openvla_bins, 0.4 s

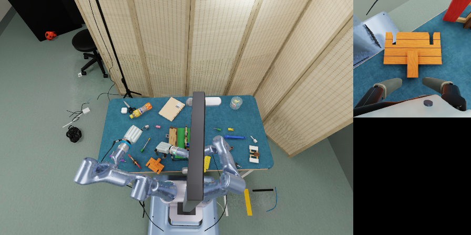R -125 293 1384, -26 79 56, -83 -48 28, 31, tips -6 70 134, -4 124 141, -12 86 85, -30 86 81, -49 91 78. L -263 124 1237, -4 18 98, 50 -85 18, 35, tips -8 66 135, -6 124 142, 5 86 85, 23 87 81, 41 93 78. Camera 1403, -1 -49 -87

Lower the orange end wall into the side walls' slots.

128 131 133 128 128 128 96 128 128 128 128 128 128 128 128 128 128 128 128 128 128 128 128 128 128 128 128 128 105 128 128 128 128 128 128 128 128 128 128 128 128 128 128 128
